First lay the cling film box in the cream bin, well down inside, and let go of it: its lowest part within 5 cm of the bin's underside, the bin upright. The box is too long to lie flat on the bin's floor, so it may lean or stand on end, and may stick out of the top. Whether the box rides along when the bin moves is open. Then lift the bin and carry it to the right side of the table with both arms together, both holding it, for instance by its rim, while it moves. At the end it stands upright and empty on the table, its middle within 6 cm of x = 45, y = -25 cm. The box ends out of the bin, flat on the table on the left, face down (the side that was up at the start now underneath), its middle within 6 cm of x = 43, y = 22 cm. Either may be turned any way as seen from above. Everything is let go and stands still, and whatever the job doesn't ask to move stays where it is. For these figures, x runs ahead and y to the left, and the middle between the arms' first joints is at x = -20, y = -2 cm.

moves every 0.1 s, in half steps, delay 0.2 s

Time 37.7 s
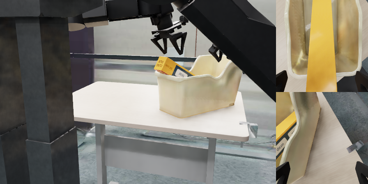C515 R575536472523575563571531437089e584526378 L530530502531594512552494415090e439485487

R504494499 L501492496e501474502
R502496501 L496488505508502502500
L498488506
L498490506
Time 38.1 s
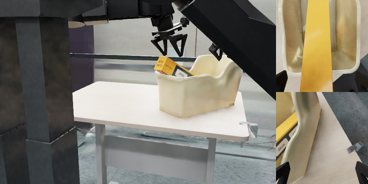C515 R575535472523574563572531438089e584525378 L530531500529595511552494415090e439482487

L499492502
L499494504
L497498503
hold
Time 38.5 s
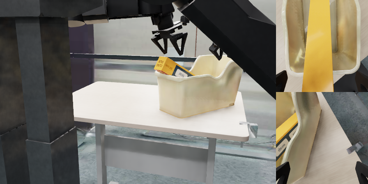C515 R575535472523574563572531438089e584525378 L530529500529595513552496414090e439482487

hold
hold
hold
hold
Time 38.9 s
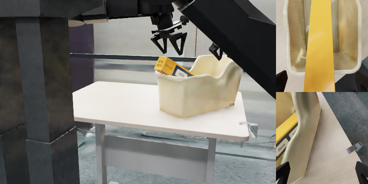C515 R575535472523574563572531438089e584525378 L530529500529595514552496414090e439482488

L504512501
L509524505
L514548509500500500494
L517570514499500502494
L520586508499500504493e536532486
L525586508501500504500e539532483
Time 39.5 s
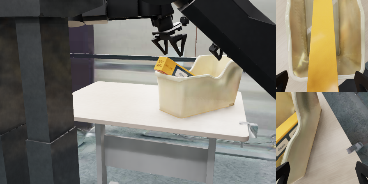C515 R575535472523574563572531438089e584525378 L531532503531594515551497414086e440482487

L519564506
L513554506
L506536500497498503460
L504520499499498502460
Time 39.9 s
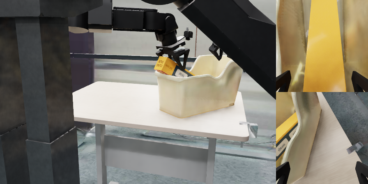C515 R575535472523574563572531438089e584525378 L535544505530594516550499413081e444487485

L508512494500500500460
L504512495499500502460
L503512497499500502460
L503510497499500502460
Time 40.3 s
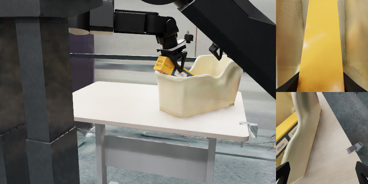C515 R575535472523574563572531438089e584525378 L535546505529594516551499414048e446488485

L499494496501498498490
L495478494502498494490
L488452492508500488490
L485428489512500481490
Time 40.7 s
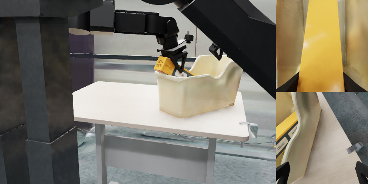C515 R575535472523574563572531438089e584525378 L535546505529594517552500414048e445488485

L479412487516500474490
L481402486520502469490
L481398480521502467490e433502515
L479400479521502467490e438506512
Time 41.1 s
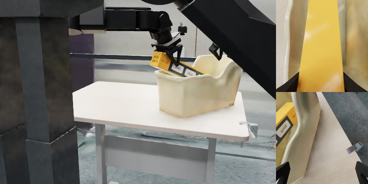C515 R575535472523574563572531438089e584525378 L531538504538589525555500417048e437488487

L481414473516502467490
L477428474517502472490
L483440480513502477490
L486446483510502482490
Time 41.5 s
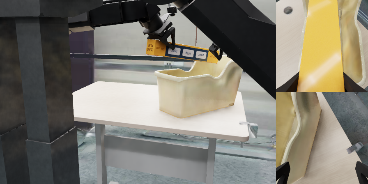C515 R575535472523574563572531438089e584525378 L527523502554575538557501418048e426489489

L494462492508502488490
L497474495504502493490
L498482499
L498482499
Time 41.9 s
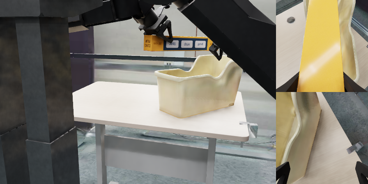C515 R575535472523574563572531438089e584525378 L525518500560569541557500418048e422490490

L498482499
L498482499
L498484501
L499488504
L499492502
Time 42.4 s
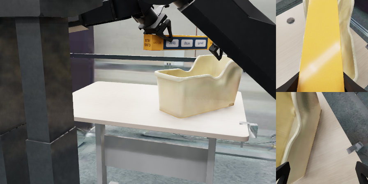C515 R575535472523574563572531438089e584525378 L524517500560568541557500418048e422490490

L501492502
L502494501
L499494502
L499496502
L499496502
L502496501
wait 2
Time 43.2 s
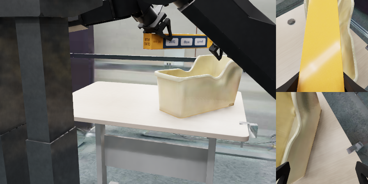C515 R575535472523574563572531438089e584525378 L524516500561568542557500418048e422490490

hold
hold
L481502507500496500490
L462502515500490500490
L437504527500486500490
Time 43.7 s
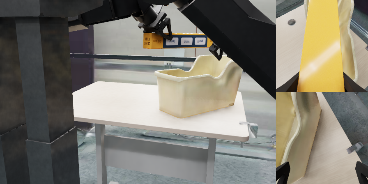C515 R575535472523574563572531438089e584525378 L524515500561567542557500418048e421490490

L429508533500484500490
L431510527500486500490
L435518522498486501490
L433524519496486501490
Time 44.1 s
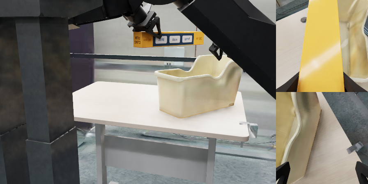C515 R575535472523574563572531438089e584525378 L513514506557566549565501424048e413489490

L430528523498484501490e447530490
L454522513498490501490e465526491
L460534509494492500490
L453544511496490501490
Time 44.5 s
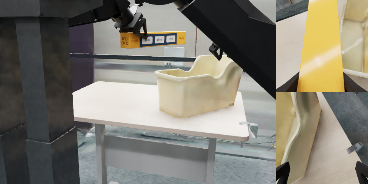C515 R575535472523574563572531438089e584525378 L500516512551566556573501432048e403491490

L441554515496488501490
L435568522495486503490
L444568518498486501490
L450568514498488501490
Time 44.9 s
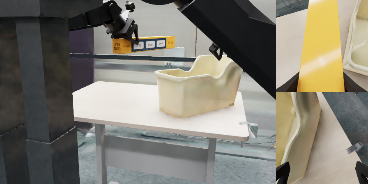C515 R575535472523574563572531438089e584525378 L492522516548566558577500437048e396496488

L467550507496492501490
L461552511495490503490
L457556518499490502490
L443572522497486503490e463548472
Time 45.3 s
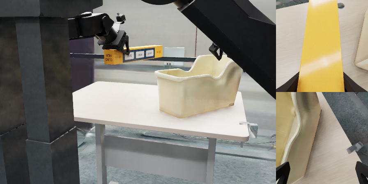C515 R575535472523574563572531438089e584525378 L484531518544566561582500442048e390502484

L451564516494488505490e472542477
L456562514493488502490
L457556518498488501490
L444570520498486501490
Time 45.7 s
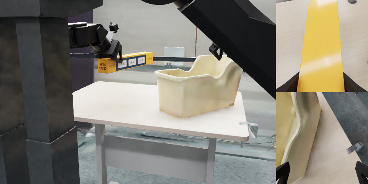C515 R575535472523574563572531438089e584525378 L476540522540566564585500448048e385508481

L454564513494488505490
L452566513493488504490
L455562518496488501490
L442574518495486503490
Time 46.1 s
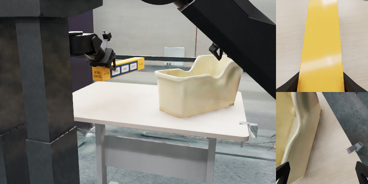C515 R575535472523574563572531438089e584525378 L469548525536565568588500453048e381513477

L449568509492488506490
L450566512493488504490
L451560516496488501490
L442572518495486503490
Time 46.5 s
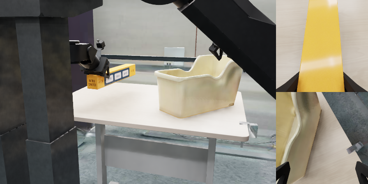C515 R575535472523574563572531438089e584525378 L462557529531565570591500459048e378517474

L435588516494486505490
L437590514493486504490e483538466
L456562505493490504490e489528474
L470548501497494503490
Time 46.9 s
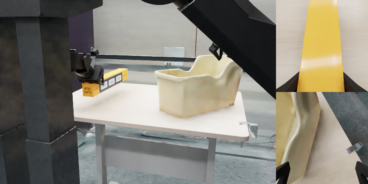C515 R575535472523574563572531438089e584525378 L454566533528564572594499465048e375520470

L485542500
L486542498
L483546495493496502490
L490536491493498502534
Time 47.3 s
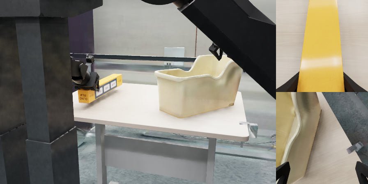C515 R575535472523574563572531438089e584525378 L450572535525564573595500468048e374524467

L497524489494500500534
L504518489496500501530
L502522486494500500510
L505524485494502500500
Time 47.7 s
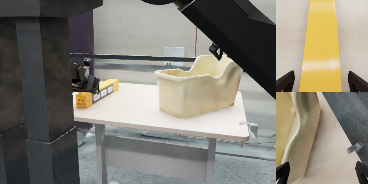C515 R575535472523574563572531438089e584525378 L447575536523564573595500469075e373525466

L502522486494502500500
L502522486
L500502481
L496486474
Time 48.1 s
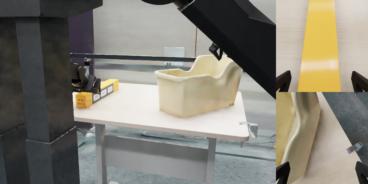C515 R575535472523574563572531438089e584525378 L448575536524564573595500469080e373525466

L492454464
L485434460
L478420462
L487414460
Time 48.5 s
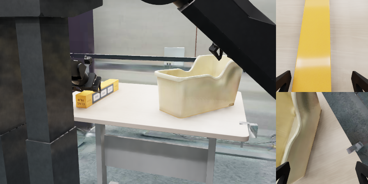C515 R575535472523574563572531438089e584525378 L448571530524567570595498470080e371523466

L496422472506504500500
L498436480506504500500e482482499
L495466490e489492496
L492484498
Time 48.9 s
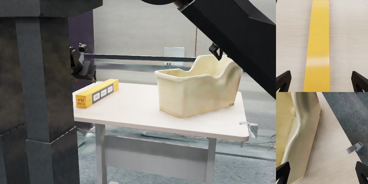C515 R575535472523574563572531438089e584525378 L445559523524567571595499469080e366518466

L487498500
L487500500
L489500501
L492500500
